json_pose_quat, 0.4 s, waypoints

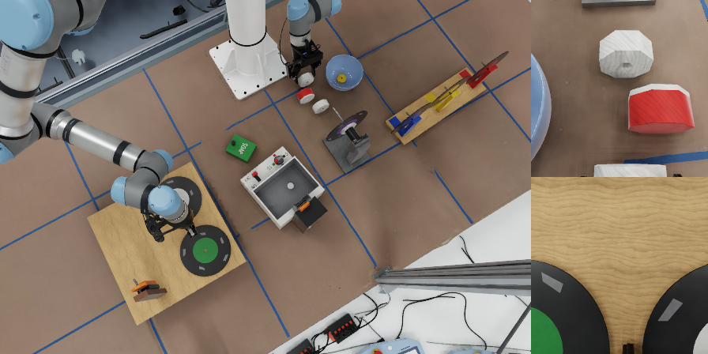R 494 -512 115, 4 0 -100, -100 -2 -4, 0. L 188 153 36, 39 -3 -92, -8 -100 0, 76. Camera 787 -377 1445, -22 13 -97, 50 86 0
{"right": {"position": [0.494, -0.512, 0.115], "rotation": [0.015, -0.713, 0.701, -0.013], "gripper": 0.000}, "left": {"position": [0.188, 0.153, 0.036], "rotation": [0.009, 0.979, -0.040, 0.200], "gripper": 0.076}}

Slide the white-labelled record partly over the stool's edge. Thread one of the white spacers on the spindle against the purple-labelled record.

{"right": {"position": [0.467, -0.513, 0.114], "rotation": [0.014, -0.714, 0.700, -0.013]}, "left": {"position": [0.189, 0.153, 0.035], "rotation": [0.009, 0.979, -0.043, 0.198], "gripper": 0.022}}
